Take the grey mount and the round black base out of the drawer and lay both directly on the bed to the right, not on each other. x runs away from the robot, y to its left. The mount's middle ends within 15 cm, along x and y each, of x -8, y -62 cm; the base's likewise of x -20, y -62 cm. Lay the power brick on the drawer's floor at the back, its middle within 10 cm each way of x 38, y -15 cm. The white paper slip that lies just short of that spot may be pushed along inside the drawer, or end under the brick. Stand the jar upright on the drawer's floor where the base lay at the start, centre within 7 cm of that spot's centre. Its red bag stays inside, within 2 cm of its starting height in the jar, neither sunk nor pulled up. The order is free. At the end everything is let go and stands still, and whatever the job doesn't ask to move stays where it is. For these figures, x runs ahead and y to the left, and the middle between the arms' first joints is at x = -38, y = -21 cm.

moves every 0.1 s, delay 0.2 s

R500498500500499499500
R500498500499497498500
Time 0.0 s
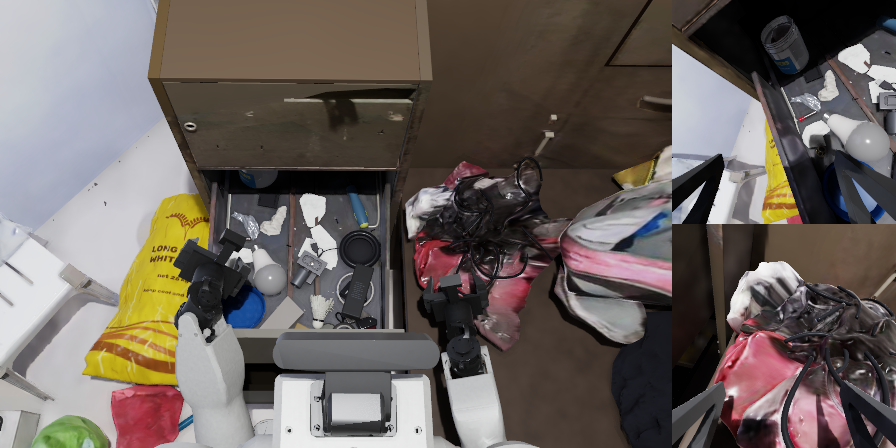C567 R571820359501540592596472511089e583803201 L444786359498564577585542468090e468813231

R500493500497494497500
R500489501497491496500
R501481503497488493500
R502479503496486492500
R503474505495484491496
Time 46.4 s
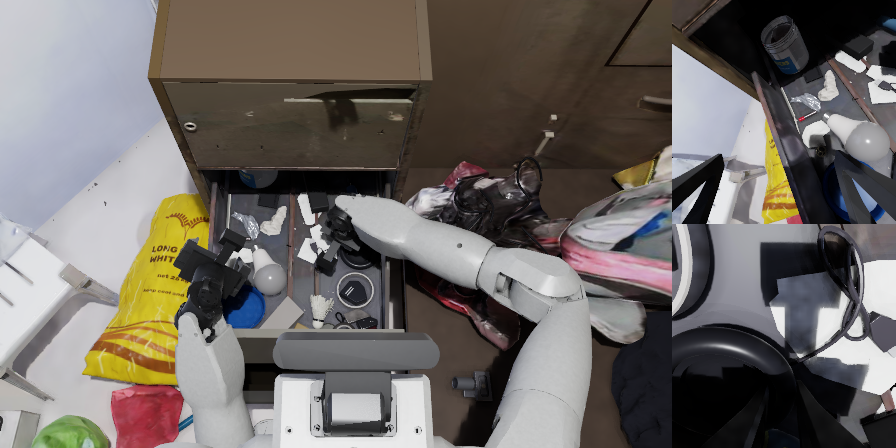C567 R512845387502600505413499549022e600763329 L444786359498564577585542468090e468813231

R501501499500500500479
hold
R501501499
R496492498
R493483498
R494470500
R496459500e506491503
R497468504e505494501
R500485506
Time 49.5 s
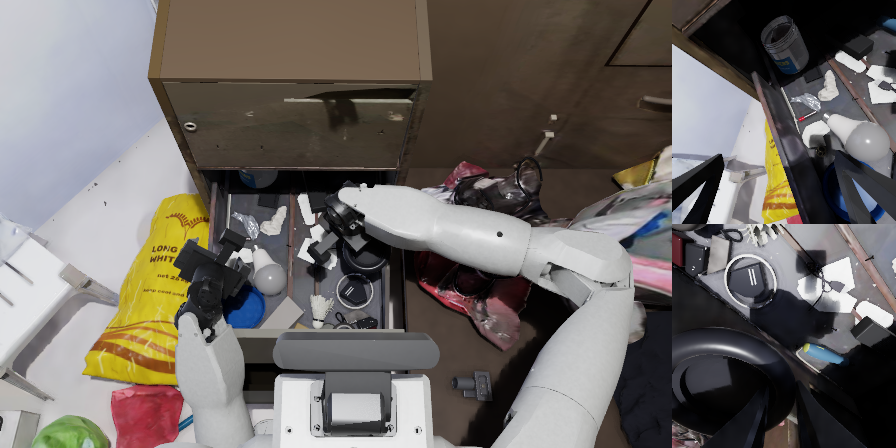C567 R519799370511599508434502575022e616741332 L444786359498564577585542468090e468813231

R534494491501507500490
R536498487500508499490e530484482
R527499491500506499490e522484488
R526495494501505499490
R528492494502506501490
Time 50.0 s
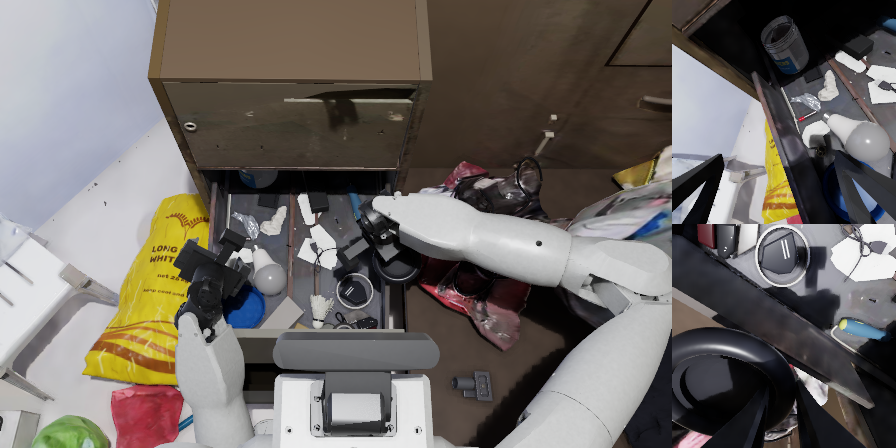C567 R536797365515599506445503583022e629734325 L444786359498564577585542468090e468813231

R535496488501508500490
R528499492500506499490
R526500490500505499490
R527500487500506500490
R535500484500507500490
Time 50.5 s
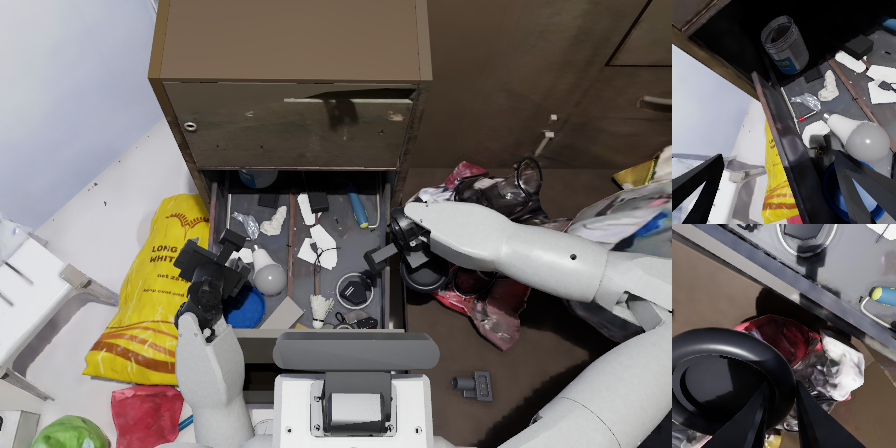C567 R548795362515599508453500588022e640731315 L444786359498564577585542468090e468813231

R527501490500506500490
R524503487500505500490
R524504483500504500490
R531505478499505500490
R524504486500505500490
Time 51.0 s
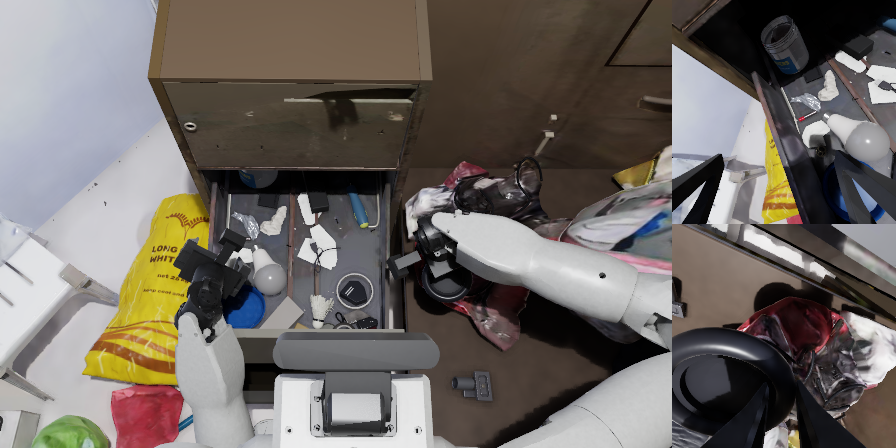C567 R561795355515599507461499592022e649729304 L444786359498564577585542468090e468813231

R521506485500504501490
R521509480500503501490
R527511473499504501490
R521508481499503500490
R519508482499503501490
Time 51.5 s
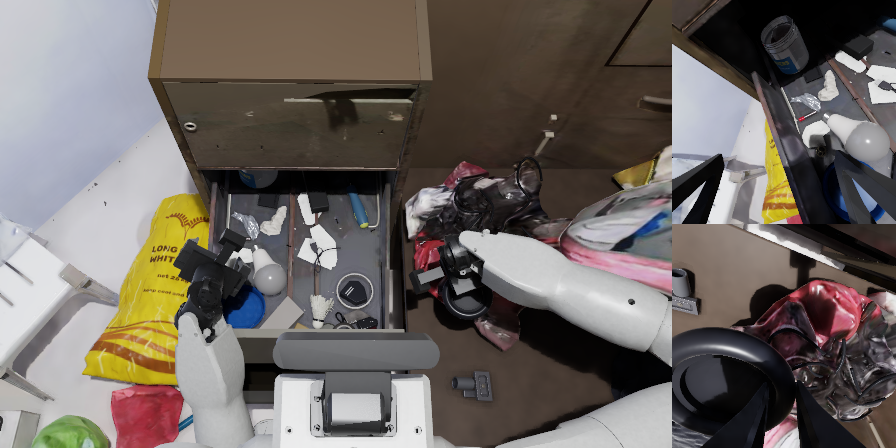C567 R574798347515599506469499595022e657728291 L444786359498564577585542468090e468813231

R519510479499503502490e512501467
R526512473499504501490e514499459
R522513476498503500490e510499467
R521513475498502500490
R521512475499502501490
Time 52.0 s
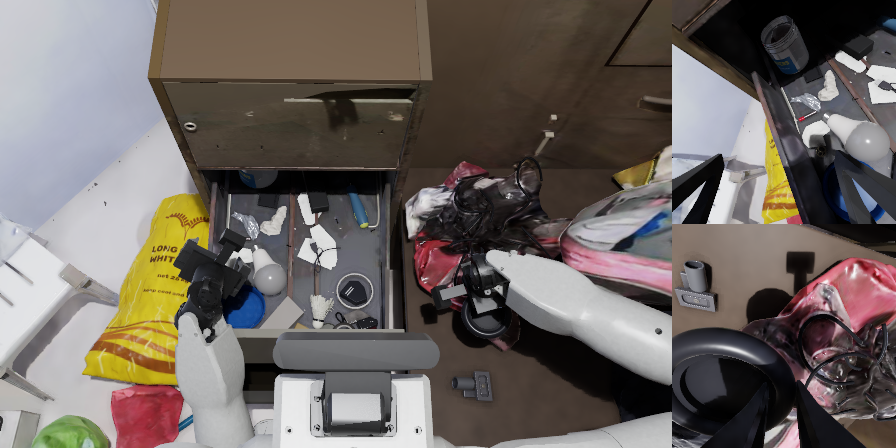C567 R584803338514599505476498597022e663727275 L444786359498564577585542468090e468813231

R525511474500503502490
R521508480498503501490
R520508481499503500490
R519511477499503501490
R525513472499503501490
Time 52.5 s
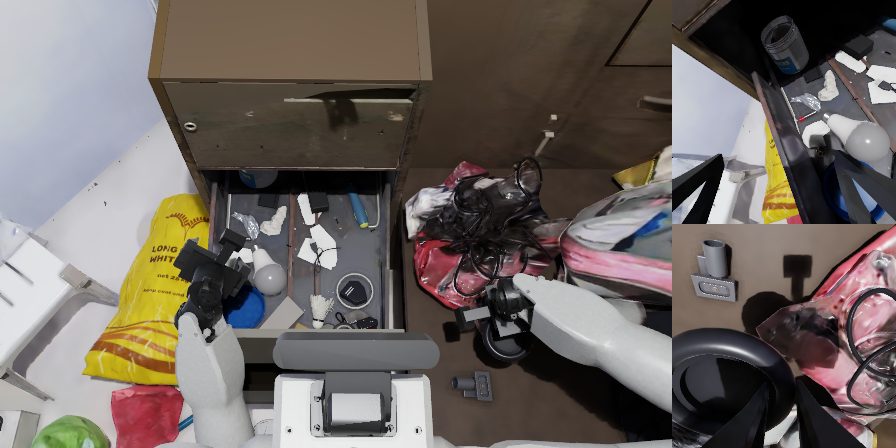C567 R594807329512599505479498598022e667722260 L444786359498564577585542468090e468813231

R520509477498503501490
R518509480499503501490
R518513479499503502490
R523515475499503501490
R518509482
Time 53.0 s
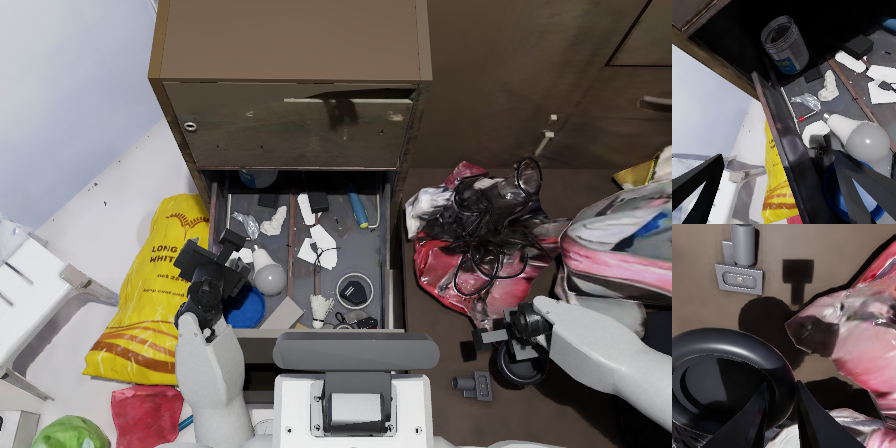C567 R603813319509599504484498599022e669716248 L444786359498564577585542468090e468813231

R514515482498503501490
R514522483500503502490
R518524483500504501490e500488494
R517528481498505501490e500491500
R513536480498504502490e500497506
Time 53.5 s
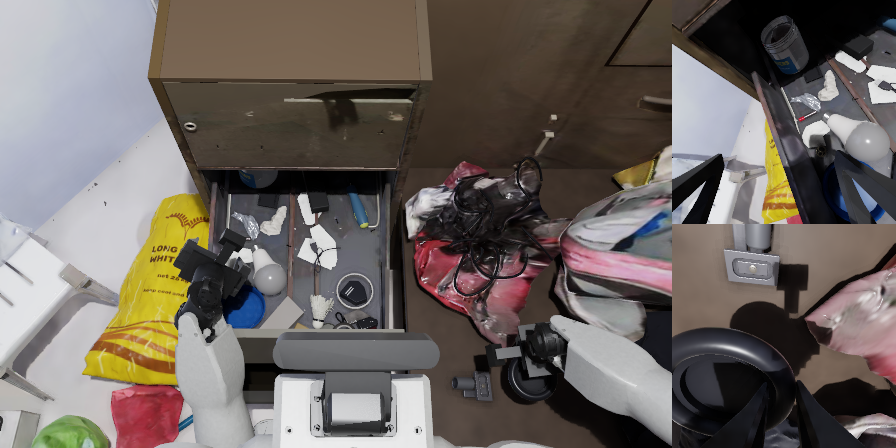C567 R611821311508600504489497599022e669712241 L444786359498564577585542468090e468813231

R512544479498504502490
R511550478497505502490
R506543482497504501490
R500530493
R498519500
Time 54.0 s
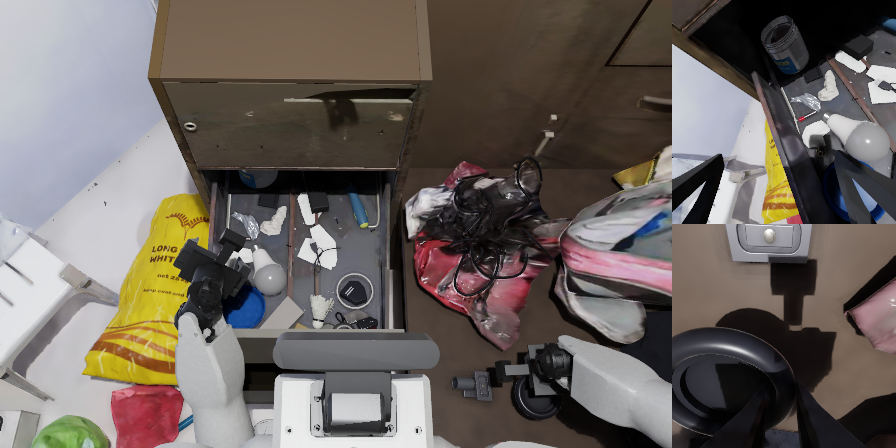C567 R618840302507600499497501600022e669713242 L444786359498564577585542468090e468813231

R499516499499501501490
R500516498
R501514498
R499512496
R499510497
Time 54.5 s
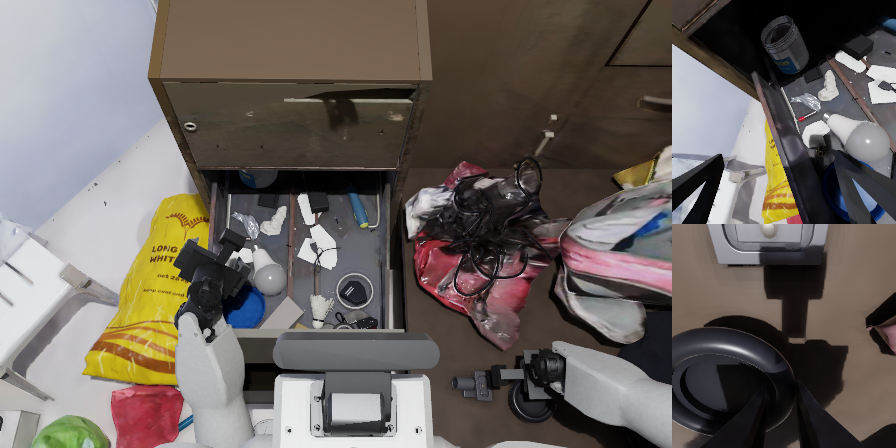C567 R618847304506600501498499600022e669718246 L444786359498564577585542468090e468813231

R499508498500501501490
R499507499
R499508498
R499509499
R498506499
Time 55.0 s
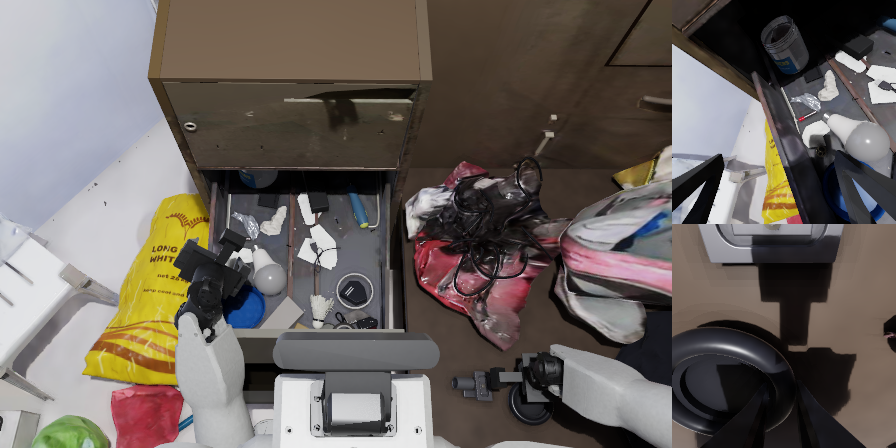C567 R618851303506600501499499600022e669720247 L444786359498564577585542468090e468813231

R498503499499500501518
R498501499500500501518
R499501499500500500516
hold
R499501498
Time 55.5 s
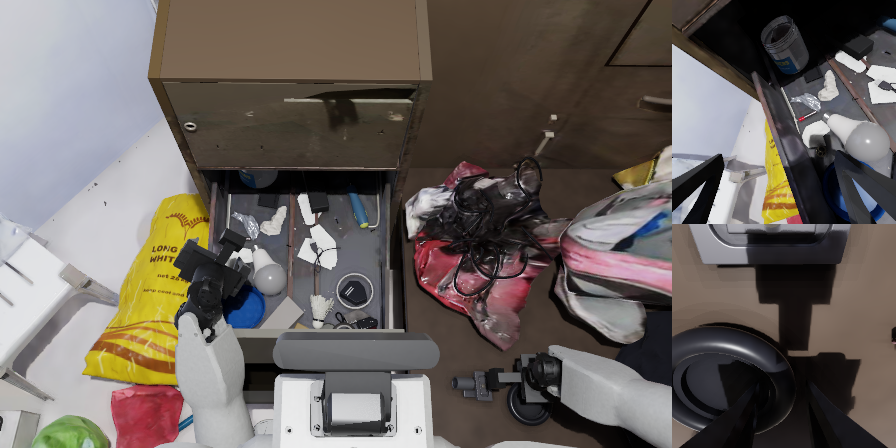C567 R617852303505600501499499600038e669720248 L444786359498564577585542468090e468813231

R499500499
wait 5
R500496500
R500491500501499500500
R499481503502497500500
R499472504502496499500
R498460508503496499507
R496451516505495498507
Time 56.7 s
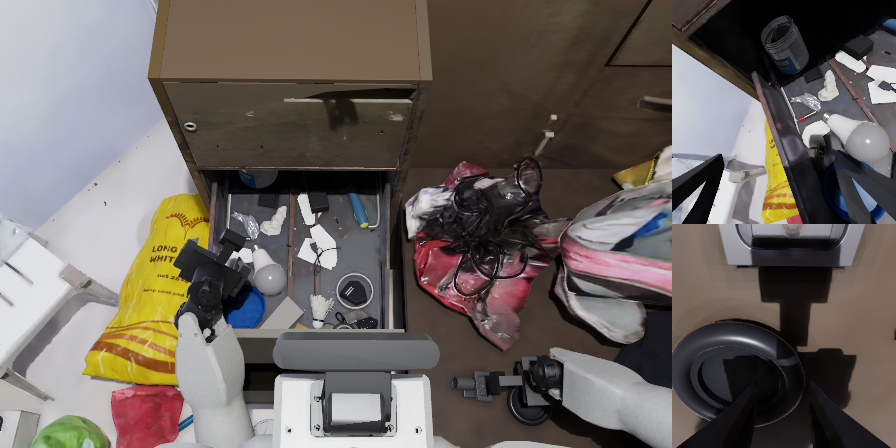C567 R617847300506600500496500600038e669717245 L444786359498564577585542468090e468813231

R494446518506494498507
R492445518506494498500e500471489
R487449521506494498506e500478497
R480450521504492498500e500484502
R471457522503491498505
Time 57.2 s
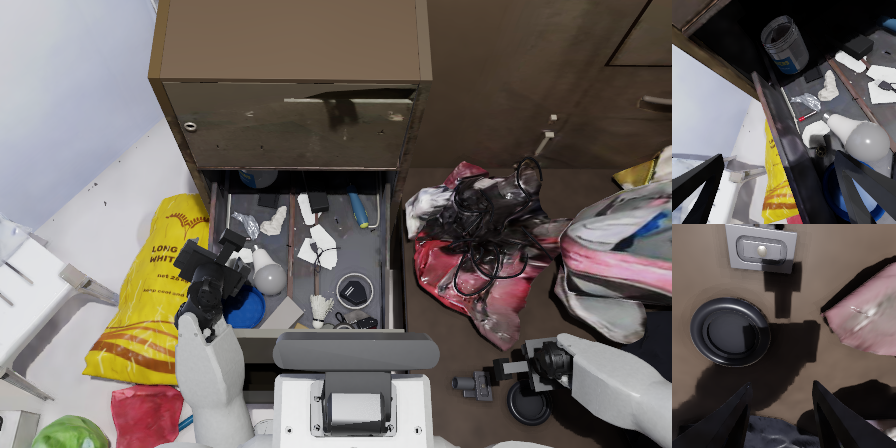C567 R614823312508599511487490599049e669709240 L444786359498564577585542468090e468813231

R466467526504492498500
R466479528505494499505
R467486526504495500500
R469488524504495500500
R478492517503497500500
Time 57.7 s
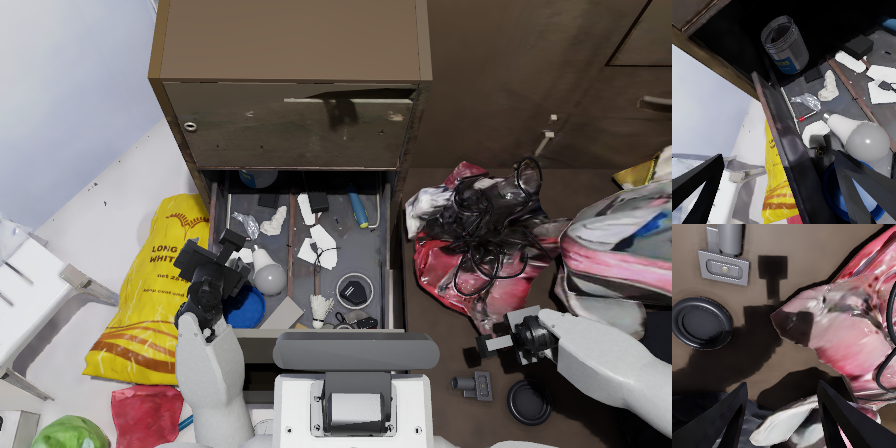C567 R600808322510598517474486596056e669712247 L444786359498564577585542468090e468813231

R478491518503497500500
R476490520502496499500
R470488526504495500500
R476491520504496501500
R478492518503497500507
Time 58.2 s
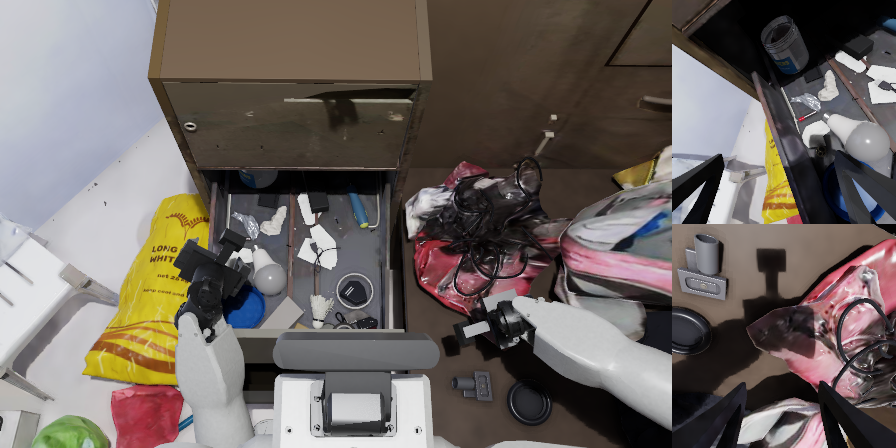C567 R587804331510597522467483593056e667723258 L444786359498564577585542468090e468813231

R478490521503497498507
R469488528504495500500
R475490521503496501500
R478491519503497500500e489523522
R477490521503497499500e486525526
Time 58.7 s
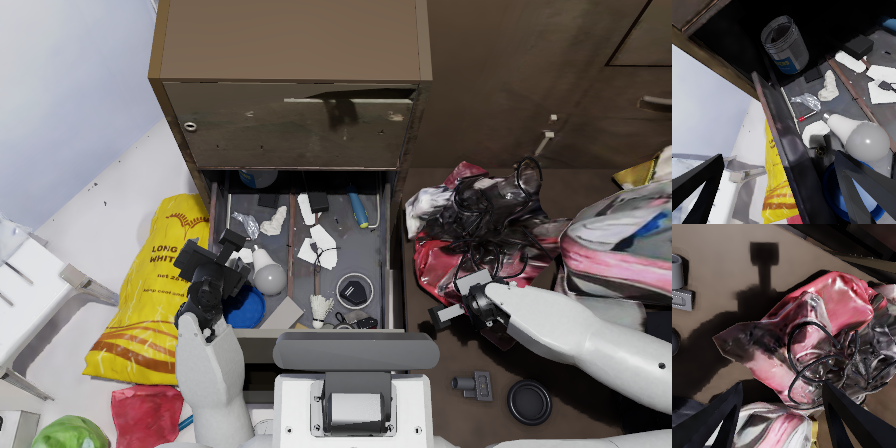C567 R575800340509596526461479590062e663734271 L444786359498564577585542468090e468813231

R468494522503496500500
R475498511500496500500
R476492517503496500507
R474493518504497499507
R466492522504496499500
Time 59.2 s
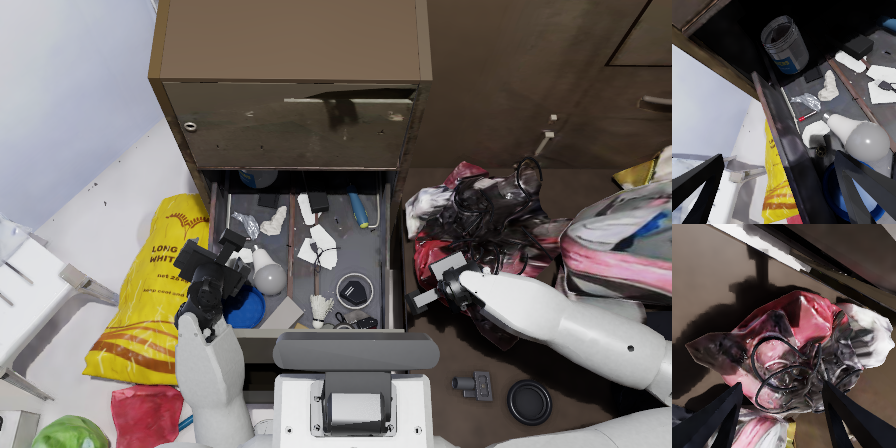C567 R565797348510595530456477587065e656744283 L444786359498564577585542468090e468813231

R474495513502496500500
R475495512503496500500
R473496514503497499500
R463497515503496499500
R471496512503496500500
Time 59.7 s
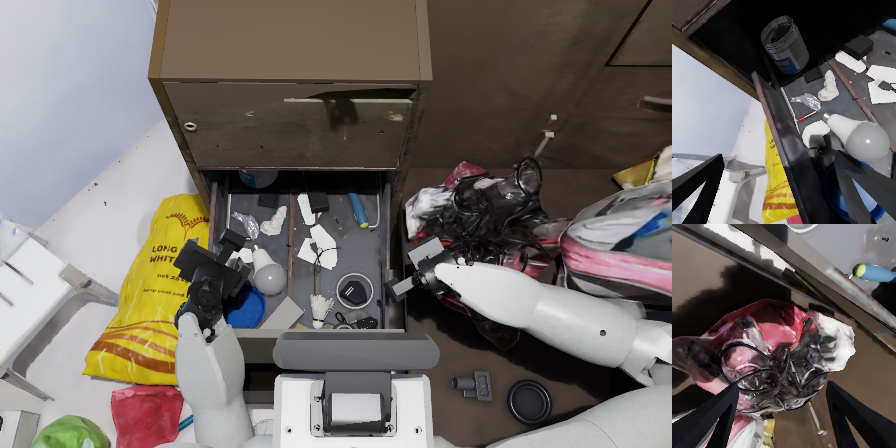C567 R553795355510593535450474583068e648750295 L444786359498564577585542468090e468813231

R473497510503497500507
R472499511503497499507
R463500512503496499500e473503532
R471497508502496500500e481498525
R473495512503496500500
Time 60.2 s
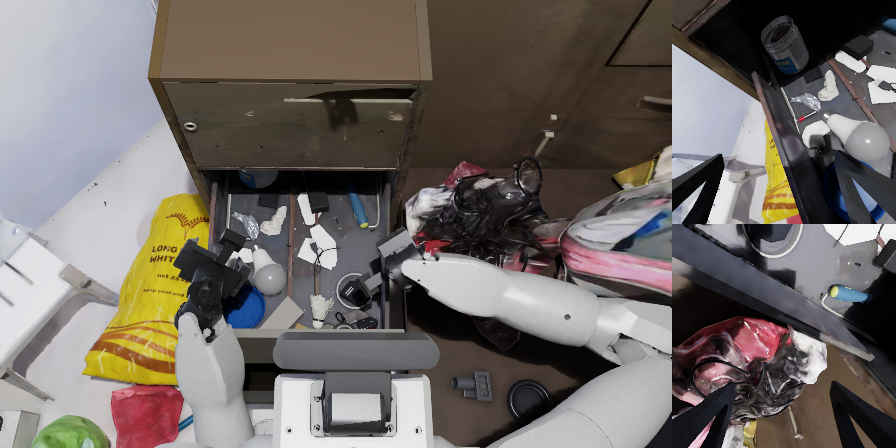C567 R537795360509591540445471578074e636754307 L444786359498564577585542468090e468813231

R471496516504497500500
R464500516504496499500
R473501508502496500500
R476501512502497500506
R476505517503497498506e478498519
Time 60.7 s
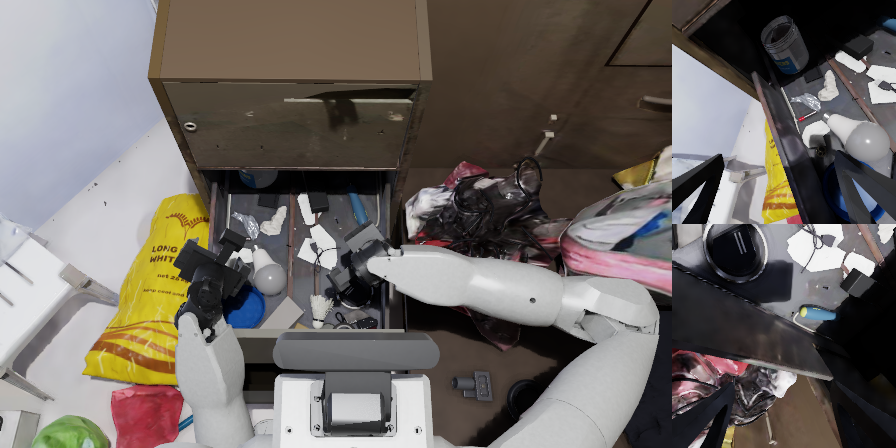C567 R522796364506590544439468573074e625756318 L444786359498564577585542468090e468813231

R469506522504496498500e472498522
R467505523504495499500
R471507526503495500500
R474511527503495499500
R484508516502497499500
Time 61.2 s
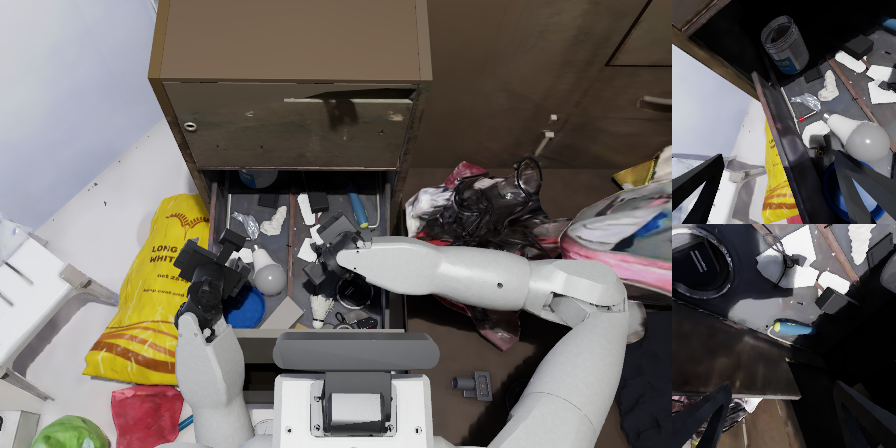C567 R509799374505587549434466567079e613757326 L444786359498564577585542468090e468813231

R485508516502498499507
R481512521502496499507
R479515528503496499500
R485510518502498499500
R485510517501497499500
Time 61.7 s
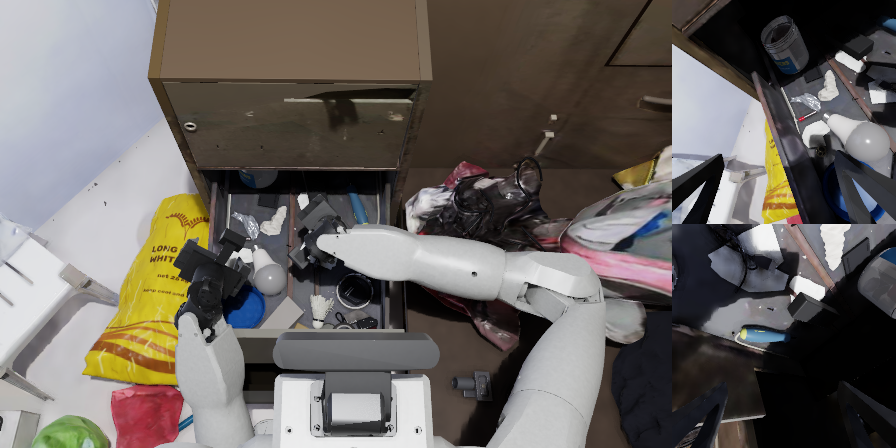C567 R501804386503584554430464561086e604760329 L444786359498564577585542468090e468813231

R481512523502496499500
R479515528503496499500
R484511517502497499500
R484511516501497499500
R483511521502497499500
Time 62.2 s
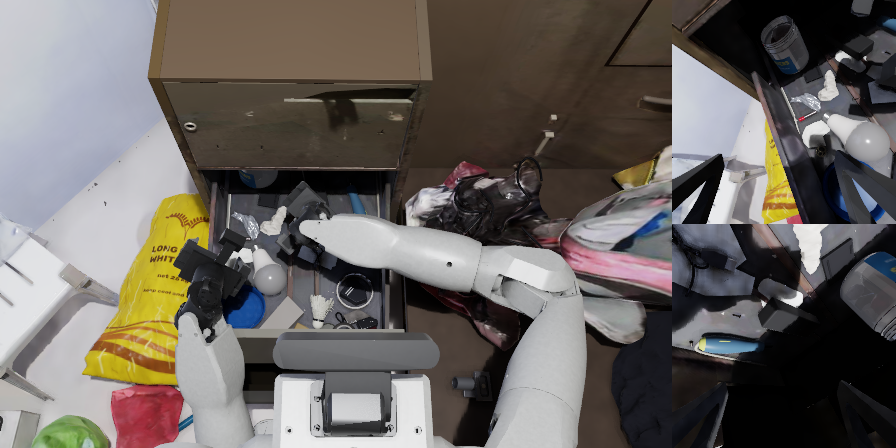C567 R492810396502582557426463556086e595762332 L444786359498564577585542468090e468813231

R484511523502497499500
R487508513
R490506510501498499500
R491506511
R492506510501499500500
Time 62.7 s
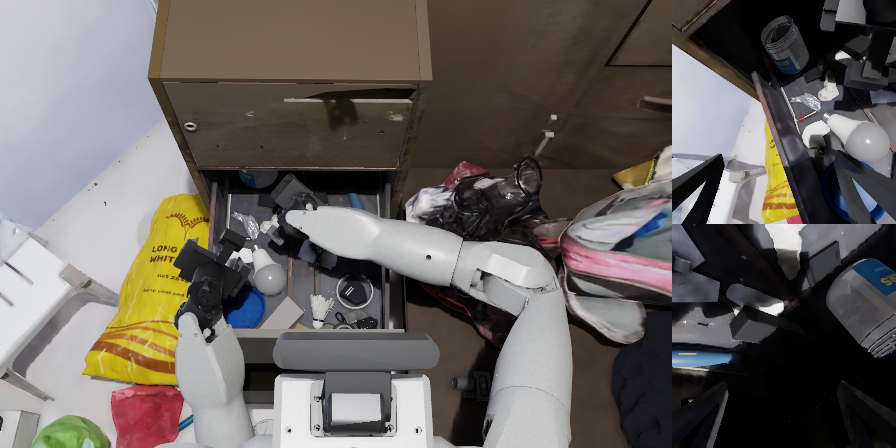C567 R486814404500581559423463551086e587763334 L444786359498564577585542468090e468813231

R494503509502499500500
R495503507
R496503505
R496502505500499500500
R496502505
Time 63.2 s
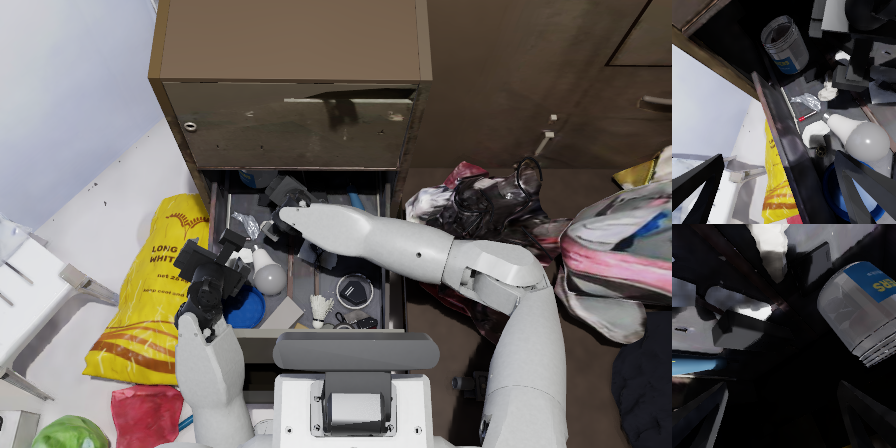C567 R483817408500580560422462550086e583764334 L444786359498564577585542468090e468813231

R496503506501499499500
R497502504
R498500502
R499498501
R500499501
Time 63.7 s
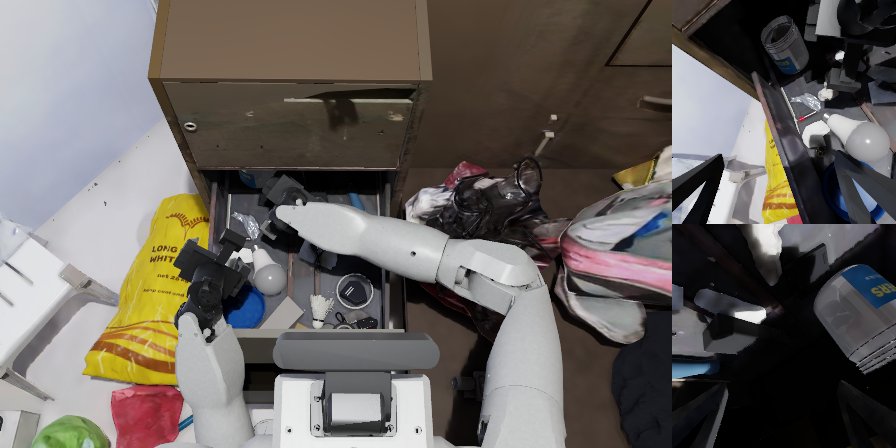C567 R481818409499579561421462548086e581765334 L444786359498564577585542468090e468813231

hold
R493498509504501505500
R486497517509503509500
R481500521511505512500
R477501521512505513500
R478501519511505512500
R480503516510505510500
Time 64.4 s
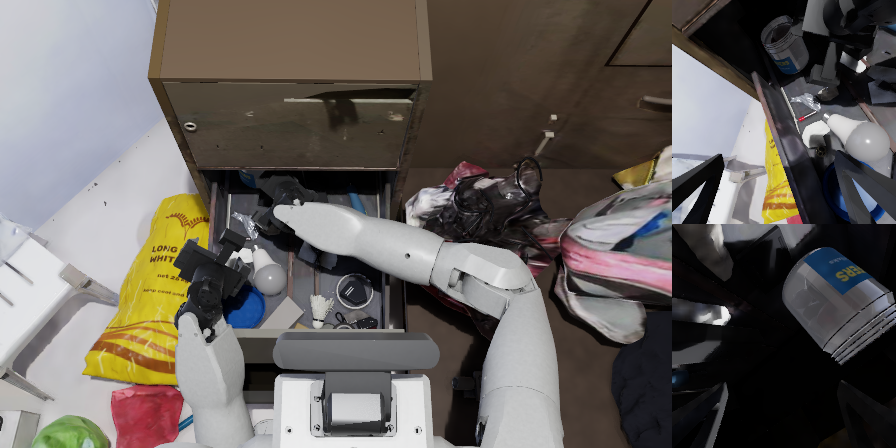C567 R474816418491568573430443544086e577768333 L444786359498564577585542468090e468813231

R485511520505503506500
R488518525
R493515519
R495516516
R494520518
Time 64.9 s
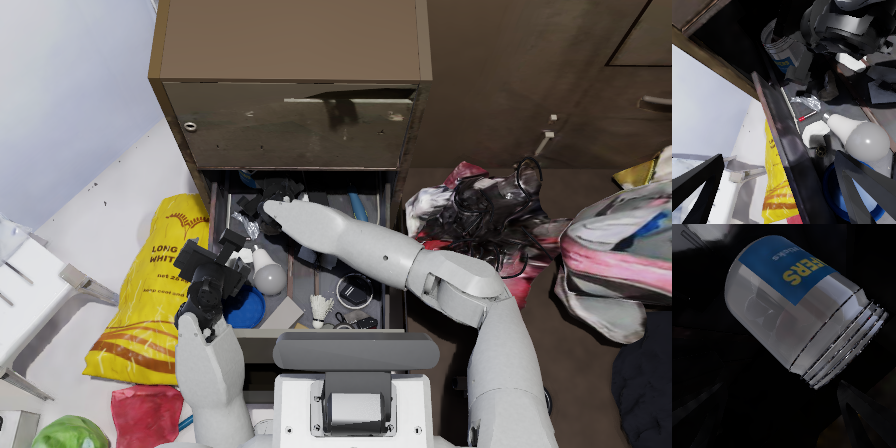C567 R468822429489560579438434542086e566773330 L444786359498564577585542468090e468813231

R497518516
R498513508
R505505496
R516502488
R525501484
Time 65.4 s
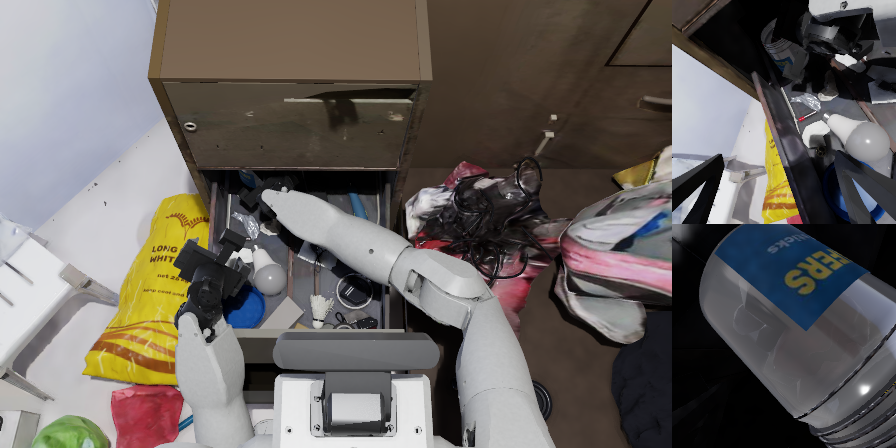C567 R466827435488559579438433541086e562774329 L444786359498564577585542468090e468813231

R532504484
R530504485e532508490
R527506484e529508489
R517506486499500500486
R509504491499500500486
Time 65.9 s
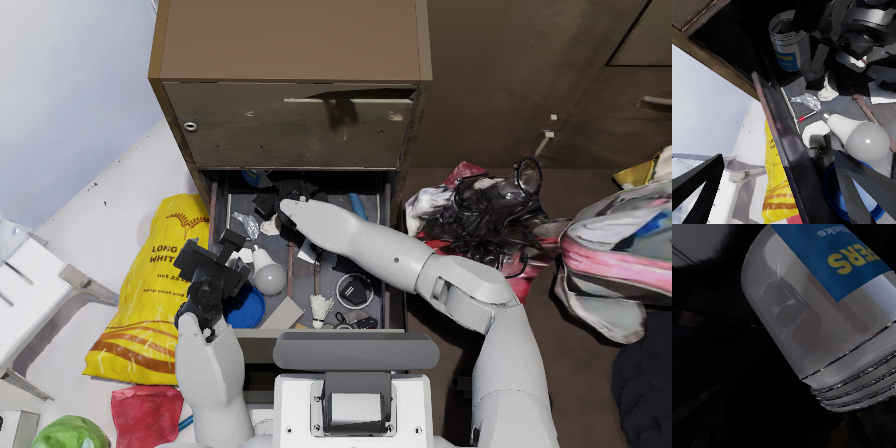C567 R479825429488558580439432540086e573776327 L444786359498564577585542468090e468813231

R504501495499500499473
R504501495499501499481
R504502494498500500472
R506503495499500500482
R508504496499501500473
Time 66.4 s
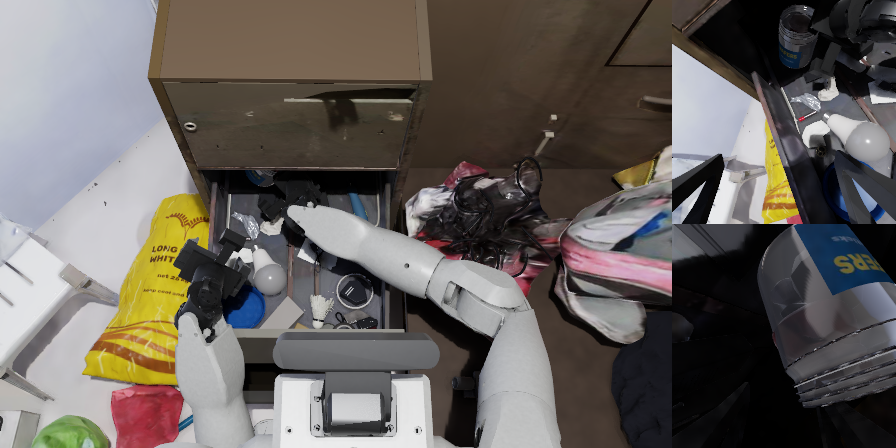C567 R480824427487559580439432540042e578777326 L444786359498564577585542468090e468813231

R508505495499501500483
R505504495499500500478
R503503497499500500487
R501502498500500500493
R501501498500500500493
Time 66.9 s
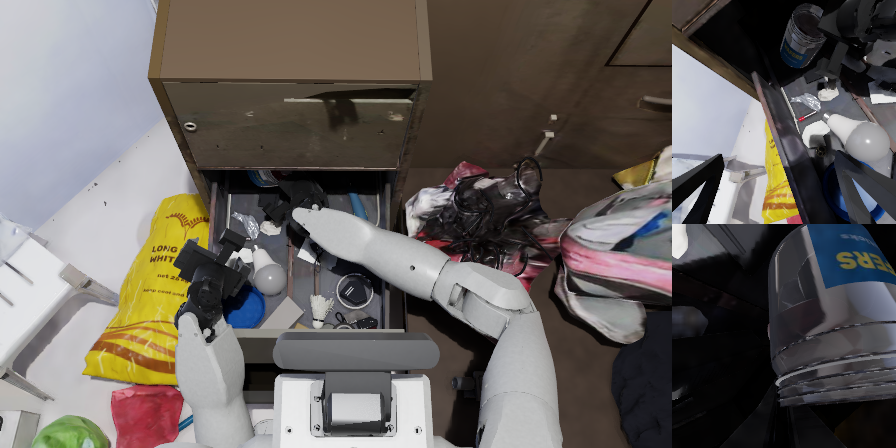C567 R483826426488559580439432541008e580777325 L444786359498564577585542468090e468813231

R501502498500500500493
R501502498
R500501499
R497492501
R495484503
R496476501
R500471501
R501475496499500499493
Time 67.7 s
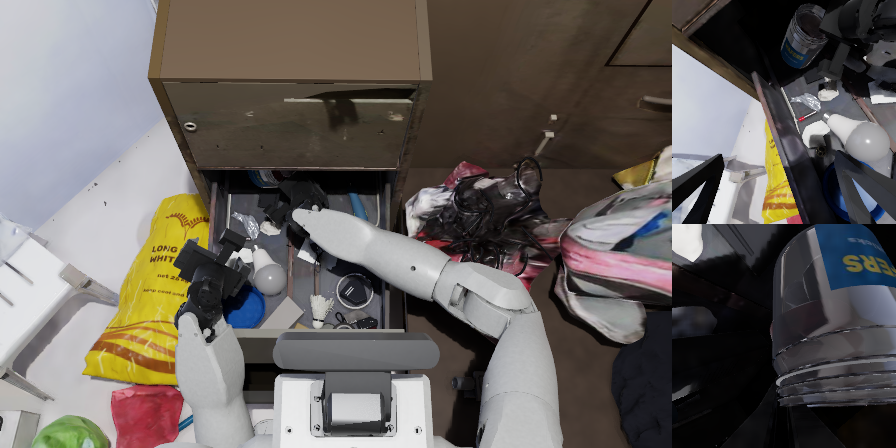C567 R483825423489562578438435543008e582776326 L444786359498564577585542468090e468813231

R506481493497502497493
R507482483495502494493
R507480474493502492493
R505478479494502494493e505490506
R506478480494502494493e503491506
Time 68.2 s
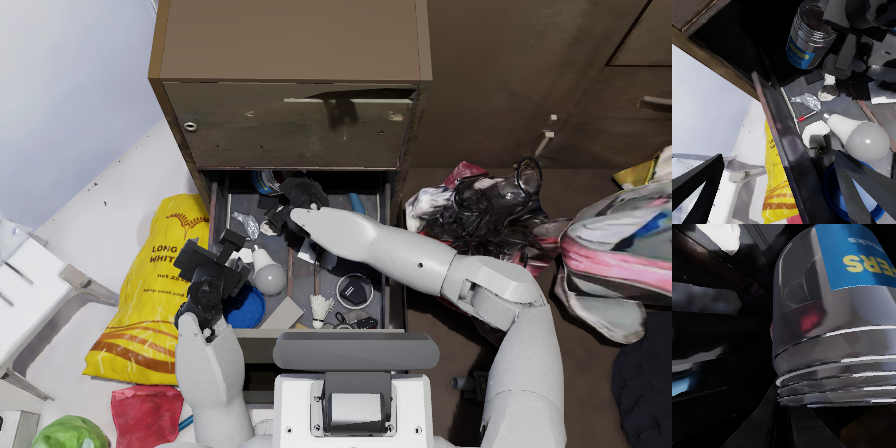C567 R487819414498571570434447552008e585772328 L444786359498564577585542468090e468813231

R508479477492503493493
R506481476493502493493
R504481482495501495493
R505482485495502495493
R504485488496502496493
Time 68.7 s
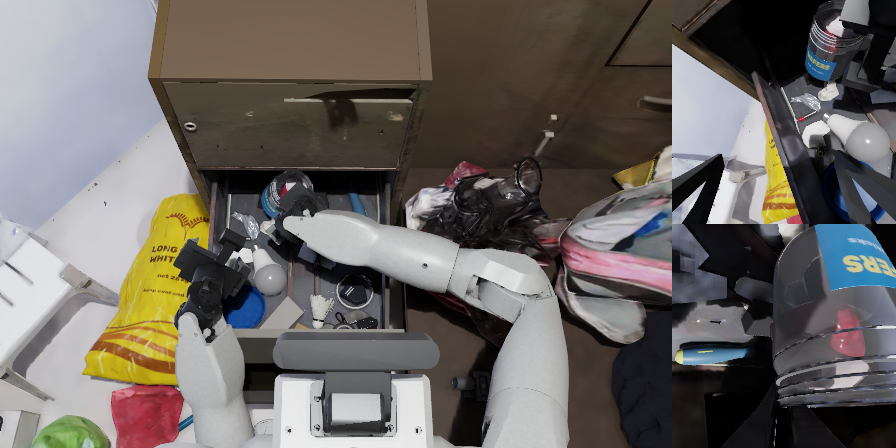C567 R491813400511581558430465562008e587767332 L444786359498564577585542468090e468813231

R502487491498501497493
R501489492498500498493
R500491495499500499493
R500492497499501499493e501484509
R501492497499501499493e501481510
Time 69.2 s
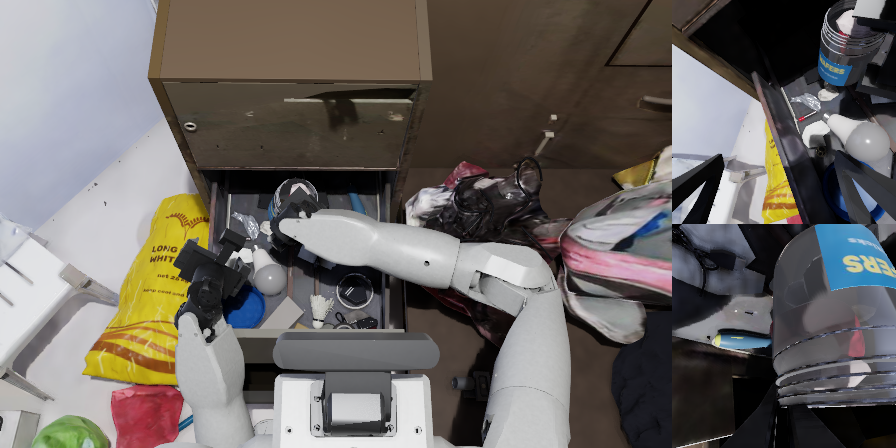C567 R493810394518584552430474566008e587763334 L444786359498564577585542468090e468813231

R502487500500501499493
R501487500500500499493
R501491498499500499493
R499494499e500488506
R499495502e500490506
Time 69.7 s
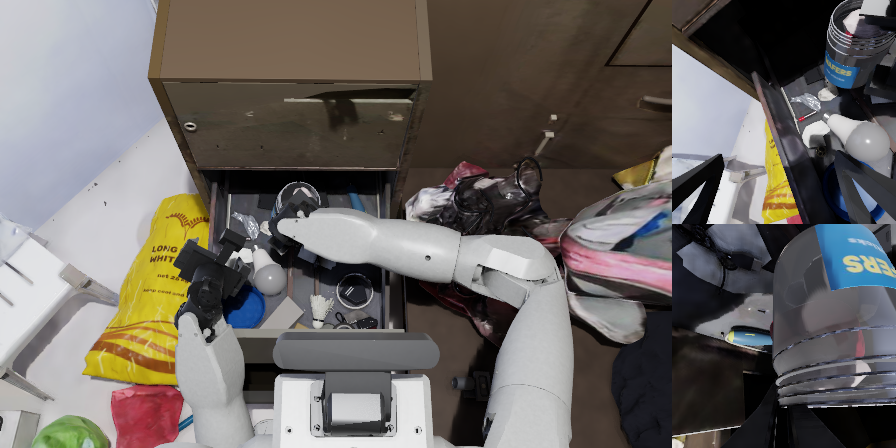C567 R495808391521585548430479568008e588758337 L444786359498564577585542468090e468813231

R499491506
R499493505
R499495503
R499495503
R498496503
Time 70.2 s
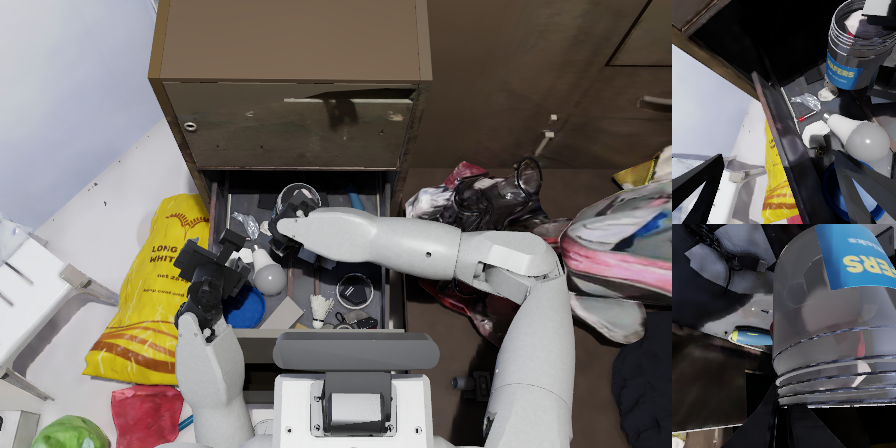C567 R495808391522585548429480568008e588756338 L444786359498564577585542468090e468813231

R499497502
R500498501
hold
hold
R505500498500501499493
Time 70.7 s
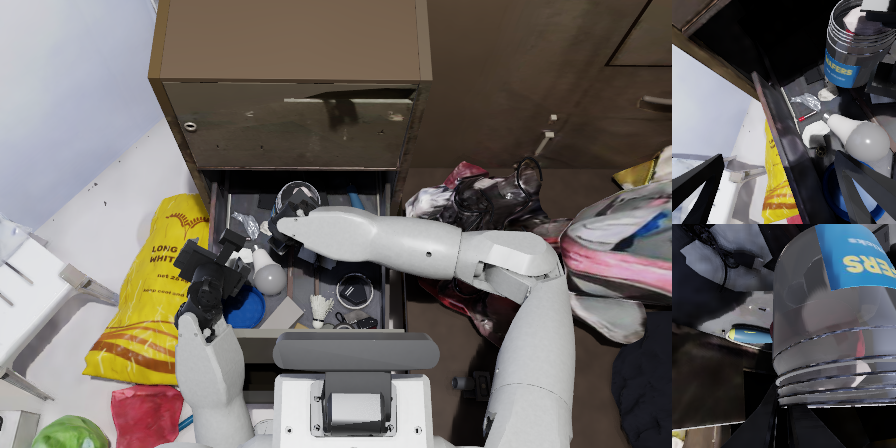C567 R495807391521585548430479568008e589755338 L444786359498564577585542468090e468813231

R510500495500501498493
R522502490499502495493
R531503485499503493493e519487501
R523502490499502495493e514488502
R523500492500502495493
R528501488499502494493
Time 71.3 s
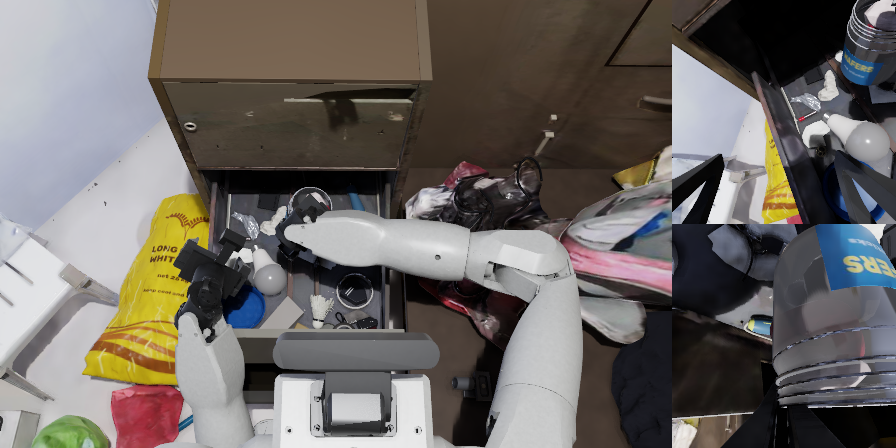C567 R504808386529583547430485570008e594752338 L444786359498564577585542468090e468813231

R533503483499502493493
R524504490499502495493
R523506493499503495493
R523508491500503495493
R525505492500502495493
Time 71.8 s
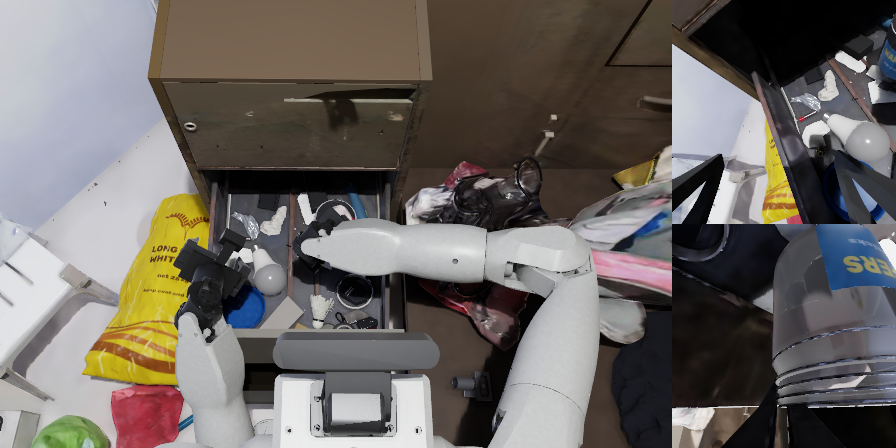C567 R517810381538581544433492573008e601746338 L444786359498564577585542468090e468813231

R519504494499501496493
R515507495499502497493
R512509495500501497493
R509509495
R508508496499501498493
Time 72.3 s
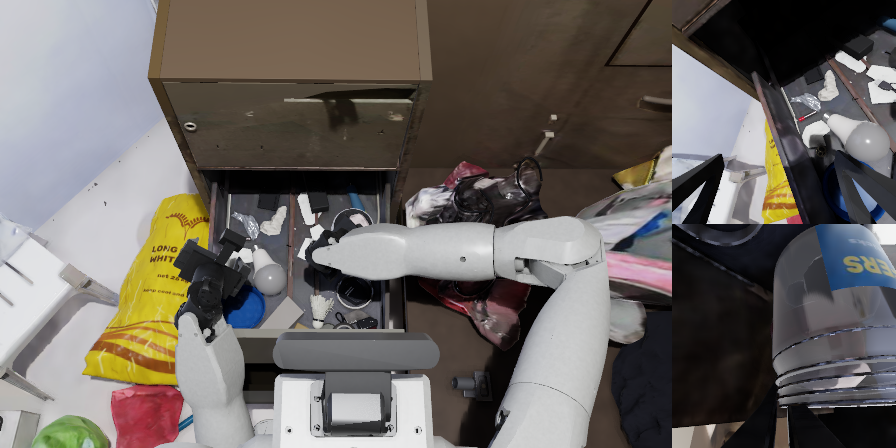C567 R526814377545578543434497575008e604740339 L444786359498564577585542468090e468813231

R507508496
R506506497
R505506498
R505508498500501499493
R505510497
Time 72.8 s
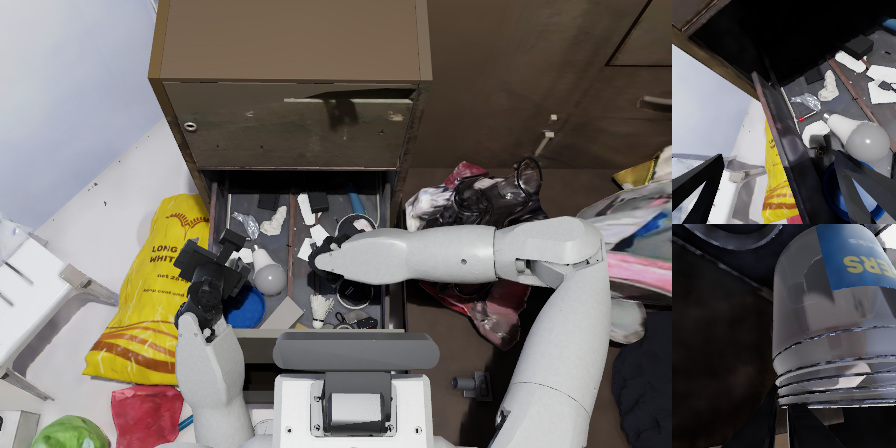C567 R528817376546578543434498575008e604740339 L444786359498564577585542468090e468813231

R504509497
R504506498499500498514
R502503499499500499513
R502503499499500499511e501505498
R502503499
